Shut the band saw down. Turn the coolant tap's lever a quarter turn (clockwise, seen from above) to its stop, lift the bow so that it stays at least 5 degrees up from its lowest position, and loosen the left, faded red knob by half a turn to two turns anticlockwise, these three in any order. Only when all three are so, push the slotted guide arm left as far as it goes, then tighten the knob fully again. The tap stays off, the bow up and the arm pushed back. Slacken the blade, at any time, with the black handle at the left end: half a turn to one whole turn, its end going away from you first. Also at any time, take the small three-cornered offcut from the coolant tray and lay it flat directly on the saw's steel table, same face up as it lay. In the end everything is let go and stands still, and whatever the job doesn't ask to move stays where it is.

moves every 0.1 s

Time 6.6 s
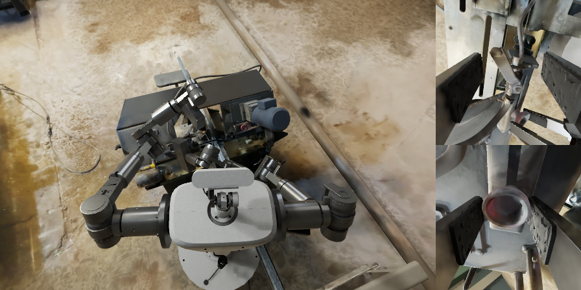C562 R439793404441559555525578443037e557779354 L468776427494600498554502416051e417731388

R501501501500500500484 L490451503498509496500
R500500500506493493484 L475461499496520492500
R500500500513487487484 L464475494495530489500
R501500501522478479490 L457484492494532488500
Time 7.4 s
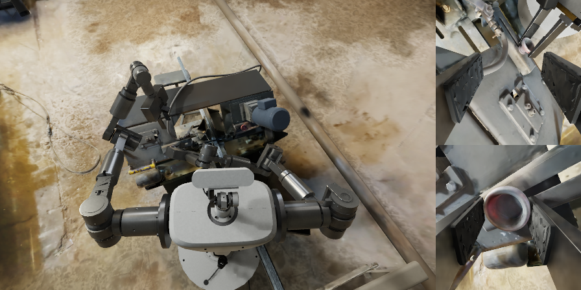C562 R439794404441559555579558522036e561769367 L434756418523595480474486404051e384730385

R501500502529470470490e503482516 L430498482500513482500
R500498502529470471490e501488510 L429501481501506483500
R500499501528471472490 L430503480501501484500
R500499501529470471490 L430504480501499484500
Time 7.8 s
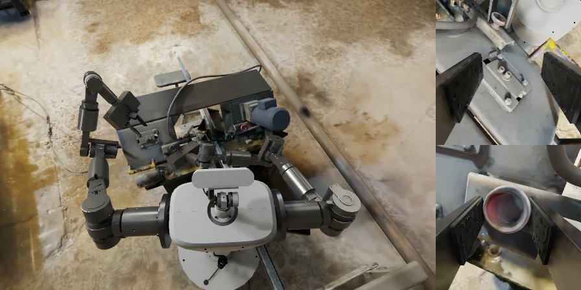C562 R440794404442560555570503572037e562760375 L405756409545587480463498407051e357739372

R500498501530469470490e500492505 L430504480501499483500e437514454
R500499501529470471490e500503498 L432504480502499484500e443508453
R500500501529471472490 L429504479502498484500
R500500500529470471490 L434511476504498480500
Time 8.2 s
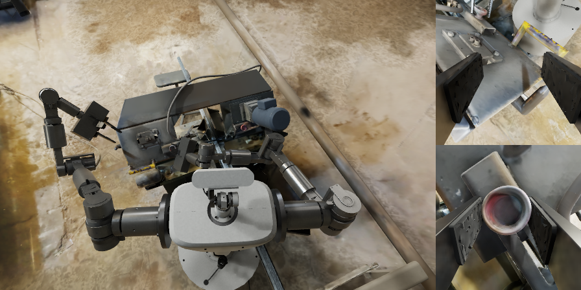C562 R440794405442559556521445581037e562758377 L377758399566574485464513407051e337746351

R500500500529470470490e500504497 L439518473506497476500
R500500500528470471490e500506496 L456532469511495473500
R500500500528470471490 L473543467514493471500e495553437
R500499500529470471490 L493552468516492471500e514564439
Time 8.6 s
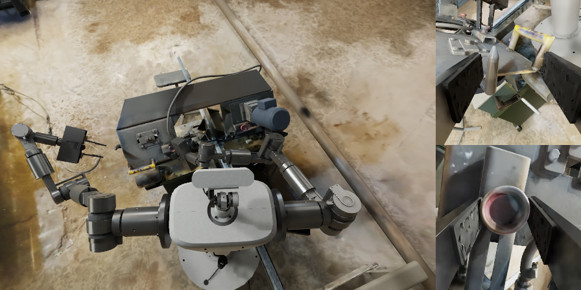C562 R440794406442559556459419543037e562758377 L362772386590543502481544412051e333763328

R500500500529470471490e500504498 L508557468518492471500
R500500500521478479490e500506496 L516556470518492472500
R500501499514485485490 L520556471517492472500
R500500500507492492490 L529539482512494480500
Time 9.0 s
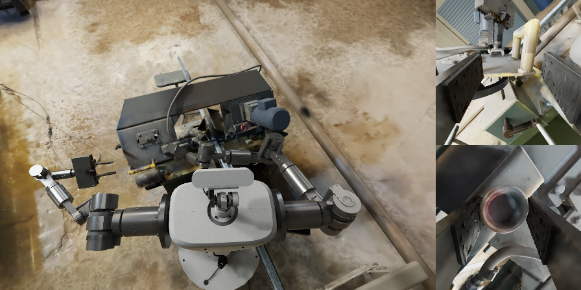C562 R439793406442559556430428503036e562758376 L369794375598502518512568428051e349786312

Re499516489 L536523491507496487500
Re498524483 L539509500504498494500
R500502498 L541502505
L533499505
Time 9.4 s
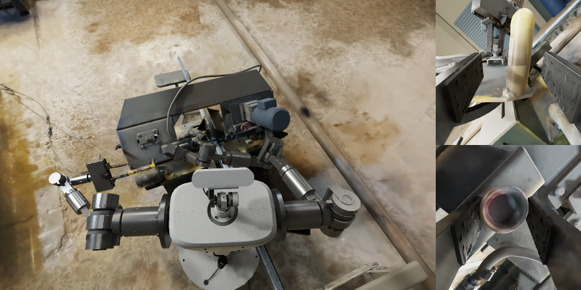C562 R439793406442559556430429501036e561764372 L387797376598493521520571432051e363796308

Re498516486 L524499503
Re498519485 L512499502
R501502500 L503500501
hold
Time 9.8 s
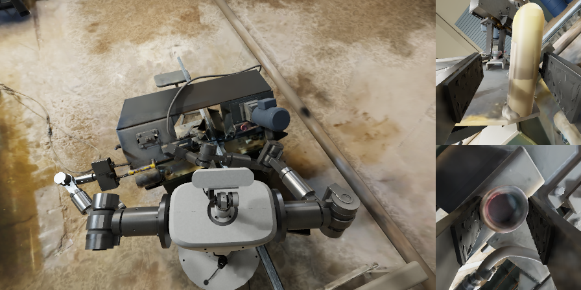C562 R439793406441559556430429501036e561766370 L390797376597493521520571432051e367798308

hold
R501501500500501500514 L500500500500500500477
R501500500500501500511 L500500500500500500477
L500501499500500500491
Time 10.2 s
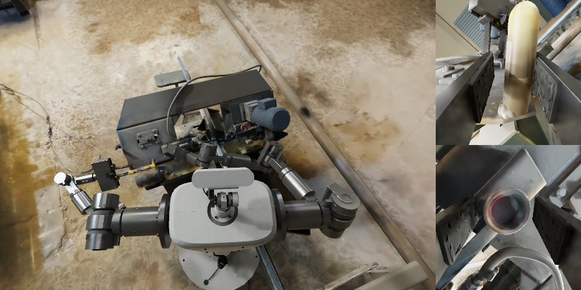C562 R440794405442559556429429501048e561767370 L390798376598493521519571432030e367798307

hold
hold
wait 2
R506493493 L500501497
R514486486 L499502493
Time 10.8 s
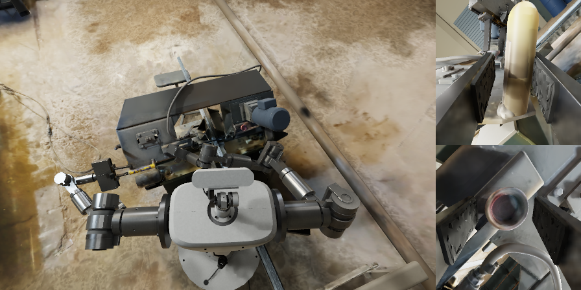C562 R441792403442559556429429501048e562769368 L390798376598493521520571432029e367798307

R526485485497507506500e509528480 L500498495
R536487487495514511500e509542465 L501493499
R537497493492521515500 L502485501
R537505500490525517500 L502478500500500501500
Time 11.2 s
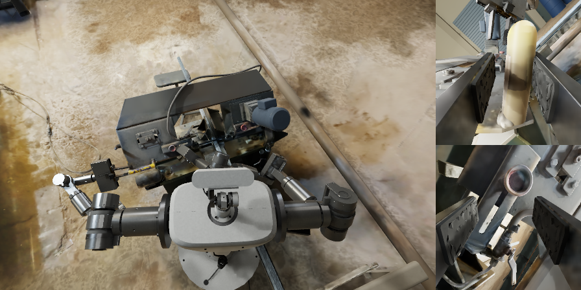C562 R455787399446555564446419524048e566782357 L390794374598494521519570431028e367799306

R537508502491526517500 L504470501499500502500
R537507502491526518500 L505465502500500502500
R536507501491525518500 L506463502500500502500
R537507501490526518500 L506461503500500503500
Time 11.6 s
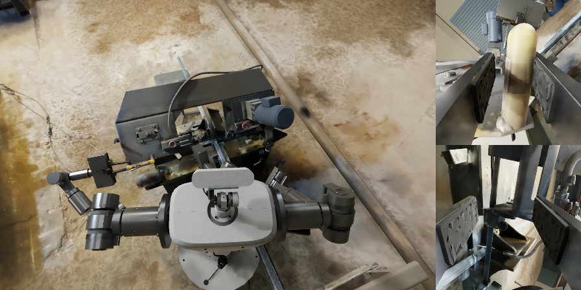C562 R471790400459552575484415551048e568793342 L393780375598498520516570430028e367798306

R537508502491526518500 L507462503
R537509503492526518500 L507464503500500502500e499497512
R538511504492526518500 L506469503e500497512
R539513504492526518500e501508480 L506473503500499501500
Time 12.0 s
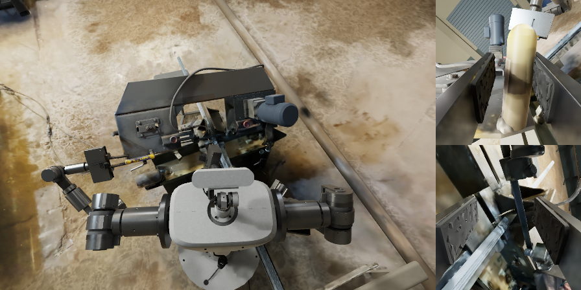C562 R487794403475554581529425559048e568799328 L396766376598501520514569429028e366797310

R539514506493526517500e503506486 L504482502
R539514509495526517500 L503489502500500501500
R541517510496527517500 L489497499
R541518511496527517500 L475501496
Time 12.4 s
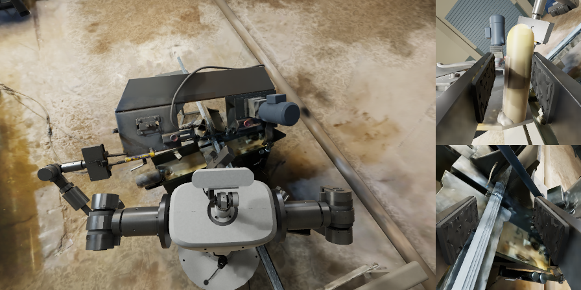C562 R504800407493556582569443545048e568801321 L393762376598502521514570430029e362795312

R541521513496527517500e505502497 L467500498500499501500
R543523515497528517500e507502503 L461498501
R544523516499528515500 L468482516499497505500e474479518
R544525516499528515500 L475468530498494509500e473472528
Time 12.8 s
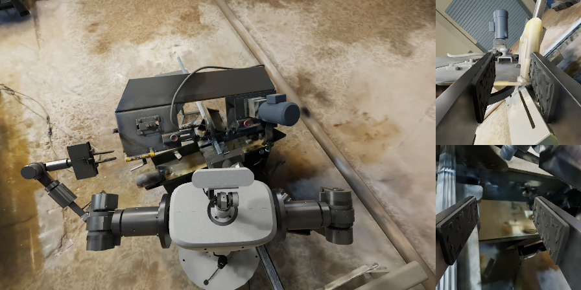C562 R522810415512561578594466511048e569802320 L379757379597507524513569429028e351787315

R543526516498528516500e504499508 L478460537499493510500
R543525516498528516500e506498516 L479459538498493510500
R546526520499529515500 L486467532499494509500
R544529520499528515500 L493477524499496507500
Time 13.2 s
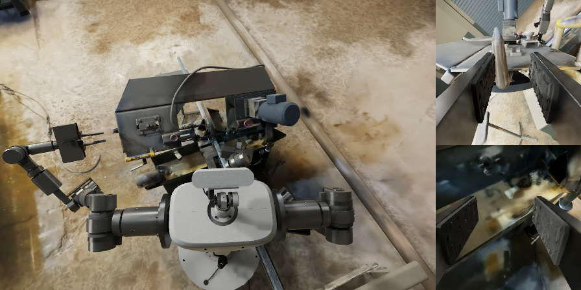C562 R540822422528569567595490470048e571801324 L371742393592520533511569428028e340774325

R540534522500524511500 L502489515499498503500
R537537525501521508500e514497523 L510498508
R530540527503516503500e517497526 L508502503
R524541528503511499500
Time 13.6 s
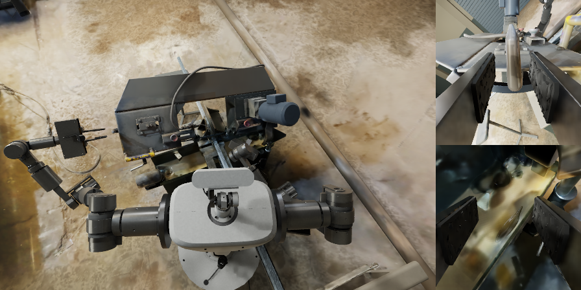C562 R555838434540570559583500444048e574799332 L373740397592521534510569428028e340772327

R516534527503507498500
R509527526502505498500
R502520524
R496514524e499487526
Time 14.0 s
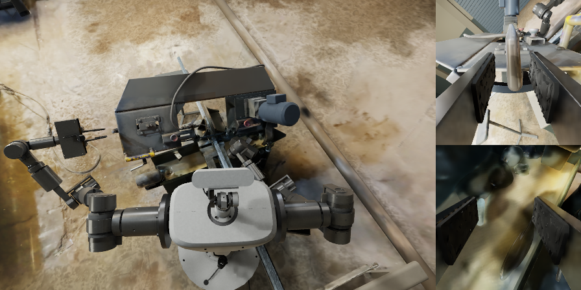C562 R557850444545568557579500438048e573795340 L373740397592521534510569428028e340772327

R495510521e500488524
R496508518
R498504509
R499500503
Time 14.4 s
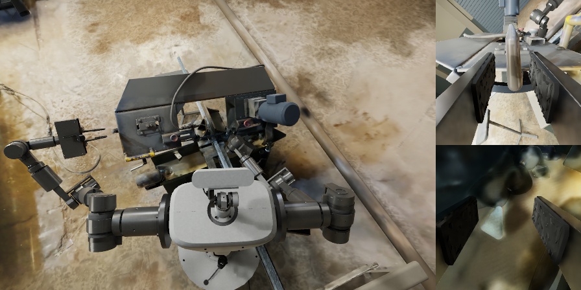C562 R556853450545568558579500439048e572792346 L373740397592521534510569428028e340772327

hold
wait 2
R494501504501496500500
R488503508501492499500
R492502505500495499500
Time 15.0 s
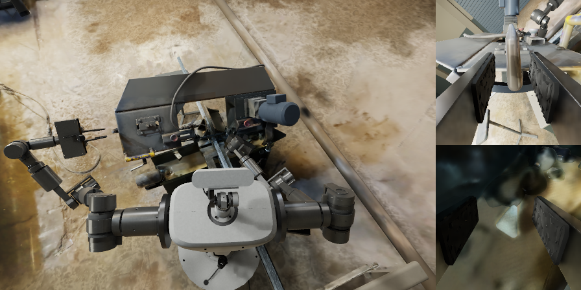C562 R552853452541567561583500444048e572792346 L373740397592521534510569428028e340772327

hold
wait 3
R501501500
R501502500500499501500
R500503499
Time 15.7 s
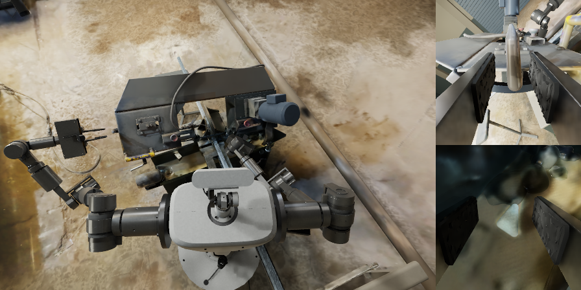C562 R553854452541568561583500445048e572792346 L373740397592522534510569428028e340772327

R501503499500499500500
R501502500
Re507501504
R500502500500499500500e509501504
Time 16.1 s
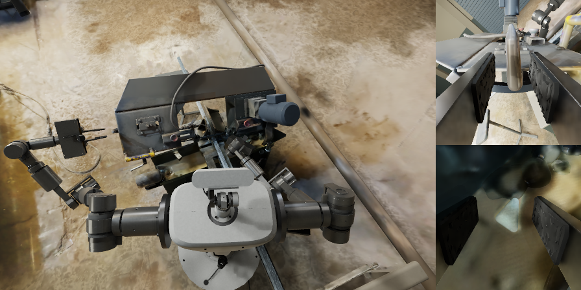C562 R552855452540568562584500446048e574793346 L373740397592522534510569428028e340772327

R502502501
R501503500500499500500
R501502499
R501502499500499500500
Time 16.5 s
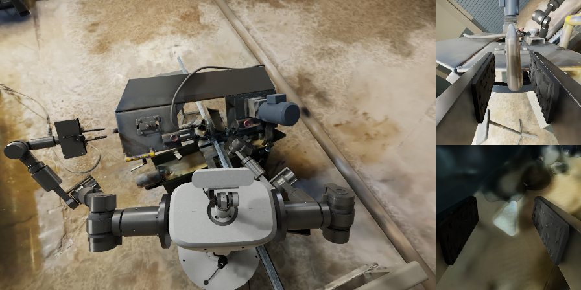C562 R553855452539568562585500447048e575793346 L373740397592522534510569428028e340772327

R500502500
R500502500
R500502500e506500504
Re506500504
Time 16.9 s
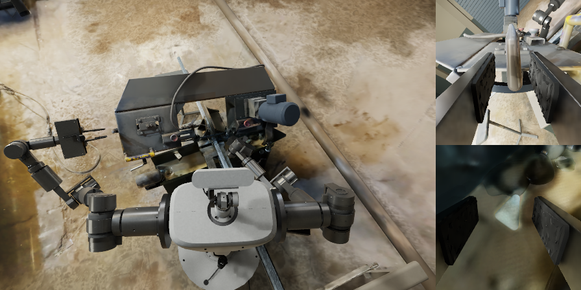C562 R552856452538568563585500448048e576793346 L373740397592522534510569428028e340772327

R502501501
R501502500
hold
R500501500
